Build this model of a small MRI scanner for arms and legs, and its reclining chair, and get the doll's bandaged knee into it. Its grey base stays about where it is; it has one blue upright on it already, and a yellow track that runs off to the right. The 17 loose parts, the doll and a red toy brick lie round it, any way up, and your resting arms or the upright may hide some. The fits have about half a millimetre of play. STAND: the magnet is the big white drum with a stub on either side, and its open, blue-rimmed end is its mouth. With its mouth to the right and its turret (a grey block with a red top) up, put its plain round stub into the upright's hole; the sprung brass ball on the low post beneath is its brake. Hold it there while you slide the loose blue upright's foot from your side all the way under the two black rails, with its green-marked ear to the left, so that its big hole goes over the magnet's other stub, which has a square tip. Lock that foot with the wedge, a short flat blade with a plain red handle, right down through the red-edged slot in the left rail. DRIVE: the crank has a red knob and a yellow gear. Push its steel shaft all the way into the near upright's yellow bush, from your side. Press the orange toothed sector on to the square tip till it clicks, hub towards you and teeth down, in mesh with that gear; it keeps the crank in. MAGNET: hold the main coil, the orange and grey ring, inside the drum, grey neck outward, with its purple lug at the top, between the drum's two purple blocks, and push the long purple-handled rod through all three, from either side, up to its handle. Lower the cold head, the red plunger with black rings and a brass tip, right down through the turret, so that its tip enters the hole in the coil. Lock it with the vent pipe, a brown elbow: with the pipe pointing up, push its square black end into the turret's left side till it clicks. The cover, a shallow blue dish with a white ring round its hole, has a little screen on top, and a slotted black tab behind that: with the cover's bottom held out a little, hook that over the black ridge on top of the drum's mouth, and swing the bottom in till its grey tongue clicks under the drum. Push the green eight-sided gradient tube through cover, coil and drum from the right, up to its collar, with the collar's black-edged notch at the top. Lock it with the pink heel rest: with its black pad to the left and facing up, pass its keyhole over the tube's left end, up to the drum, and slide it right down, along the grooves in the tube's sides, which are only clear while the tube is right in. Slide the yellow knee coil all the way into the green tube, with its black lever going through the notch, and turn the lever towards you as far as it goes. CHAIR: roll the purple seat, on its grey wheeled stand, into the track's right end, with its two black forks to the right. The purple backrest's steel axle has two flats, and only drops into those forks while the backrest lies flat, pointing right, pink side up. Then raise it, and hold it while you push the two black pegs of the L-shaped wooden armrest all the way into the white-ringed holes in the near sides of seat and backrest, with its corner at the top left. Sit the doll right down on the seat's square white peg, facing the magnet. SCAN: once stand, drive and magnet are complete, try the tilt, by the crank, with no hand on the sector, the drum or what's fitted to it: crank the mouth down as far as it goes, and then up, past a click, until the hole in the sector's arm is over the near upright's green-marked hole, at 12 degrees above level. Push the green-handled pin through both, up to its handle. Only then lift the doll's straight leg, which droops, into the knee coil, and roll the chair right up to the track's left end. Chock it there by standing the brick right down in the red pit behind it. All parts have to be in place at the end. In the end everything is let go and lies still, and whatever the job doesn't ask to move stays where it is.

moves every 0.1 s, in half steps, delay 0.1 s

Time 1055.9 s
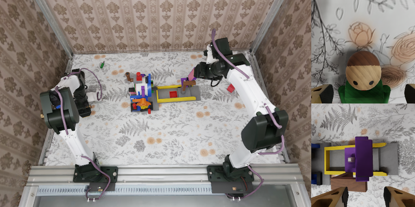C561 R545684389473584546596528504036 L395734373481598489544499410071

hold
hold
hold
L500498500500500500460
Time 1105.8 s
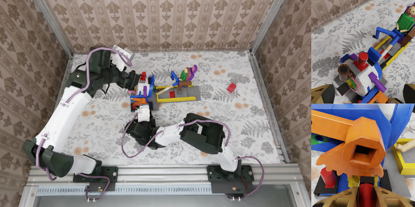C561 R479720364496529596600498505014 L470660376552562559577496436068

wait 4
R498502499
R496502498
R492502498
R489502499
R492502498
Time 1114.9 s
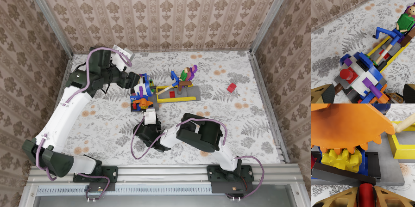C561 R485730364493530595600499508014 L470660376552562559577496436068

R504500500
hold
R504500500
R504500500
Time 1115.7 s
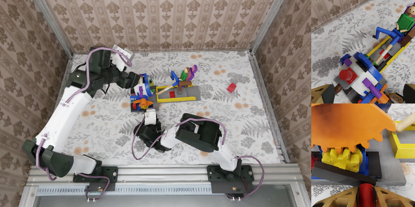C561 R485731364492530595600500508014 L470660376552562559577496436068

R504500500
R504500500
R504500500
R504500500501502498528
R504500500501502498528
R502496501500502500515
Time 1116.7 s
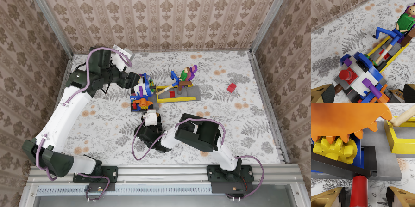C561 R487733364494531595600496507041 L470660376552562559577496436068

R495474473502502505500
R494470466503500508500
R493466468502500510500
R499462473502502510500
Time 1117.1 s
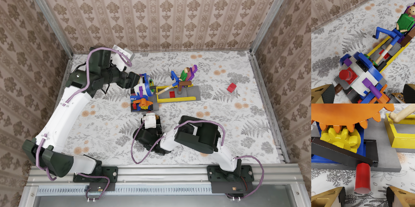C561 R486733360494531595600494508041 L470660376552562559577496436068

R504466478502502510500
R506472478500502509500
R508476479501502507500
R507476481501502507500
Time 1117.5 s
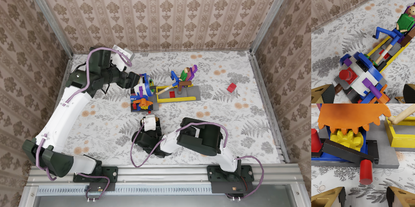C561 R486731357494530595600496508041 L470660376552562559577496436068

R505474480501502507500
R505474485501502507500
R504476491501502507500
R504478495501502507500
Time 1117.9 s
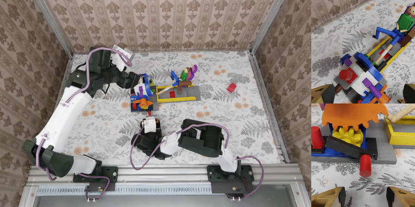C561 R486730354494530595600496508041 L470660376552562559577496436068

R504480497501502507500
R504478497501502507500
R502478496501502507500
R501480498501500507500
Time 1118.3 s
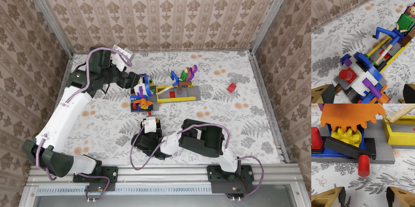C561 R486729354494530595600496507041 L470660376552562559577496436068

R501490498
hold
hold
hold
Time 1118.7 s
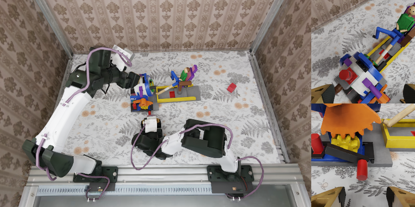C561 R487727354494530595600498507041 L470660376552562559577496436068

hold
hold
hold
hold
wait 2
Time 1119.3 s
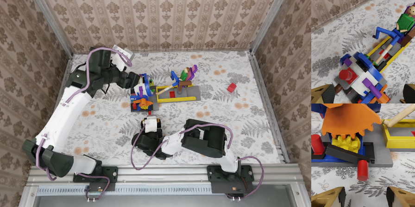C561 R487727354494530595600499507041 L470660376552562559577496436068

hold
hold
L481490517500496500494
L463480536500494500494
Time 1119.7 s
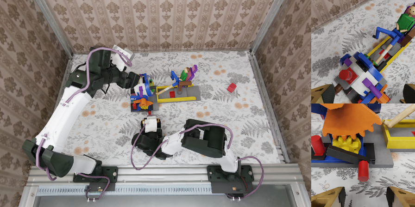C561 R486727354494529595600499507041 L470660376552562559577496436067

L446480554501490503485
L439486564499490502488
L440500560496492503494
L444514558496492505489
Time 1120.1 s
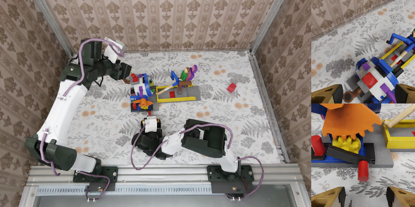C561 R486727354494529595600499507041 L461657385547561564582496443052

L445524556496494505489
L445528556498494504494
L462518544
L464518547504496502493
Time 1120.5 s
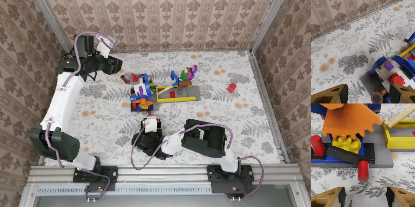C561 R486727354494529595600499507041 L451662394542564564586495449042

L464520554506496501493
L451532565506494501500
L461530554504496502500
L462540553502496501500
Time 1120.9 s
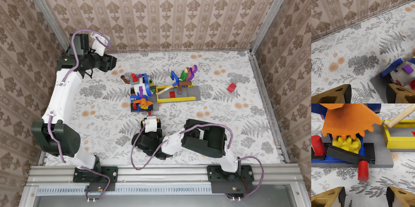C561 R486727354494529595600499507041 L445665401538564567588496453035

L464546554502496501500
L454556560502494501500
L461552550
L462556548501496503500
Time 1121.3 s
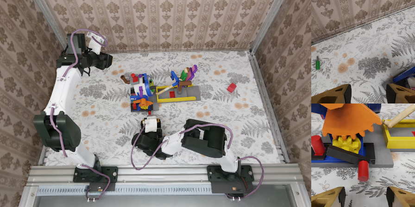C561 R486727354494529595600499507041 L437672409535564568591496458035

L461556550501496503500
L455564558501494503500
L462558546
L463562545501494503500
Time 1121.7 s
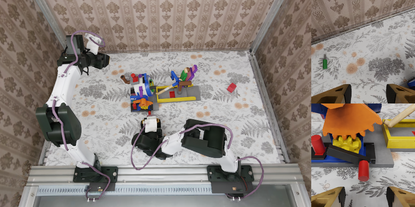C561 R486727354493530595600499507041 L432678414532564570592497461035

L461562546504494502500
L453570553504492502500
L459564545501494503500
L462568544499494502500
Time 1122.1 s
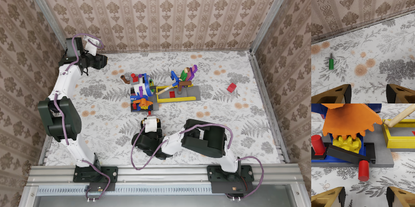C561 R486727354493530595600499507041 L425687421529564571594497465035

L462568544501494503500
L457578548501492503500
L462570537501494503500
L460574537499494502500
